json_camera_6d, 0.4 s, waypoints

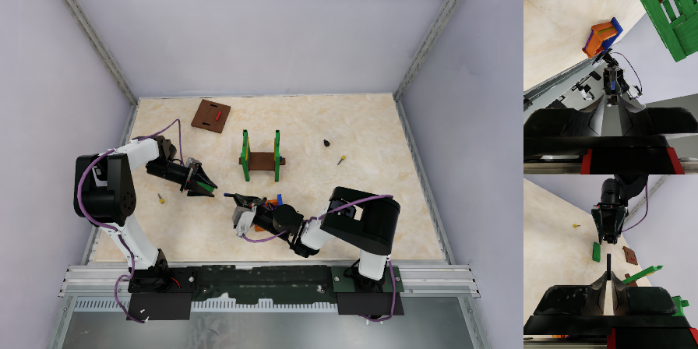R -77 71 807, -87 -43 26, 37 -90 -24, 7. L -150 47 802, 91 34 25, 40 -88 -25, 25. Camera 862, -3 -48 -88
{"right": {"position": [-0.077, 0.071, 0.807], "rotation": [-0.338, 0.112, -0.934, 0.369, -0.898, -0.241], "gripper": 0.007}, "left": {"position": [-0.150, 0.047, 0.802], "rotation": [-0.134, -0.326, 0.936, 0.395, -0.884, -0.251], "gripper": 0.025}}

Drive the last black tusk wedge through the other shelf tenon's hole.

{"right": {"position": [-0.077, 0.071, 0.807], "rotation": [-0.339, 0.115, -0.934, 0.368, -0.897, -0.244], "gripper": 0.000}, "left": {"position": [-0.146, 0.046, 0.796], "rotation": [-0.126, -0.321, 0.939, 0.364, -0.895, -0.257], "gripper": 0.025}}
